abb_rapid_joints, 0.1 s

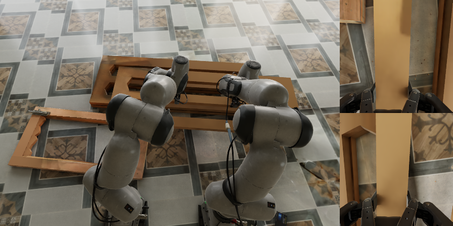R joints -8 20 -1 -119 1 141 79, 589 -329 127, 3 0 -100, -100 -2 -3, 58. L joints -33 28 13 -108 -8 135 -108, 592 10 122, 1 2 -100, 100 1 1, 58. Camera -88 34 1187, 48 1 -88, 6 -100 2
T_ROB_R: MoveAbsJ [-7.6,20.3,-1.2,-118.8,1.3,140.6,78.6], vmax, fine, tool0;
T_ROB_R: g_MoveTo 58.1;
T_ROB_L: MoveAbsJ [-33.3,27.7,13.1,-108.4,-7.9,135.5,-107.5], vmax, fine, tool0;
T_ROB_L: g_MoveTo 58.0;

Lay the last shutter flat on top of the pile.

T_ROB_R: MoveAbsJ [-4.6,28.6,-0.6,-106.9,0.9,135.2,83.5], vmax, fine, tool0;
T_ROB_R: g_MoveTo 17.8;
T_ROB_L: MoveAbsJ [-28.6,33.9,12.9,-98.8,-9.0,131.7,-101.8], vmax, fine, tool0;
T_ROB_L: g_MoveTo 17.8;
